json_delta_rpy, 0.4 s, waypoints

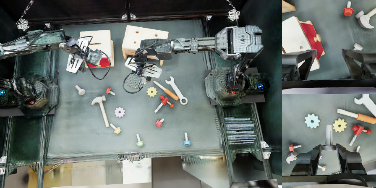R 16 -54 133, -21 4 -98, -46 -89 6, 31. L 98 194 153, 2 -19 -98, -93 36 -8, 51. Camera -308 -23 995, 29 -2 -96, -6 -100 0

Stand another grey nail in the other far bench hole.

{"right": {"position": {"x": 63.7, "y": -22.9, "z": 40.9}, "rotation": {"roll": 5.8, "pitch": 22.5, "yaw": -16.0}, "grip": 0.00}, "left": {"position": {"x": -17.1, "y": 12.4, "z": -39.0}, "rotation": {"roll": 14.8, "pitch": -2.8, "yaw": -23.4}, "grip": 0.79}}
